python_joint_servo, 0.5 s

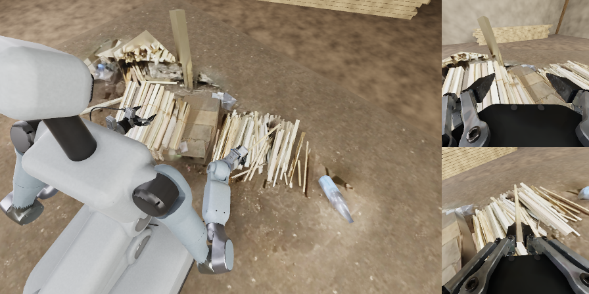R joints -76 58 14 106 53 -12 40, 489 -324 234, 80 -22 -56, -35 -93 -14, 12. L joints 102 -73 -34 -128 -13 12 0, 422 222 396, 96 -13 -25, -14 -99 -2, 101. Camera -112 -439 1290, 46 21 -86, 41 -91 0
right.servo_j([-1.331, 1.017, 0.238, 1.843, 0.920, -0.212, 0.705])
right.gripper.move(0.012)
left.servo_j([1.784, -1.282, -0.590, -2.237, -0.223, 0.204, 0.004])
left.gripper.move(0.101)

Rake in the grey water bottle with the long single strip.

right.servo_j([-1.313, 0.995, 0.409, 1.882, 1.081, -0.373, 0.822])
right.gripper.move(0.000)
